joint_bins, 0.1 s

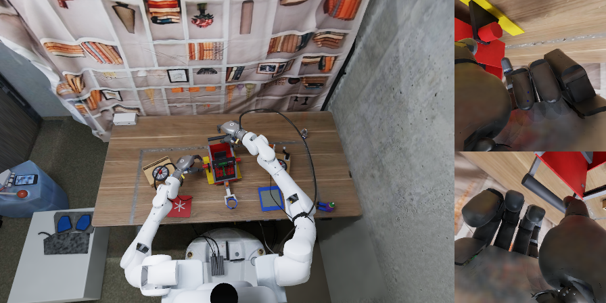R joints -9 -27 -43 -82 -39 2 33, 711 5 221, 18 29 -94, -96 -15 -23, 40, tips -53 -134 240, -50 -185 240, -11 -127 173, 11 -126 167, 23 -134 140. L joints 47 35 25 -95 32 4 -9, 611 124 86, 21 -44 -87, 97 20 13, 40, tips -76 139 221, -74 191 222, -32 149 128, -13 151 125, 2 165 111. Camera -94 9 1419, 51 -2 -86, -4 -100 0

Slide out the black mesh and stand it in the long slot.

116 116 136 104 129 114 139 115 128 128 128 128 128 128 128 128 128 128 128 128 128 128 128 121 129 127 112 128 146 106 118 128 128 128 128 128 128 128 128 128 128 128 128 128 128 128
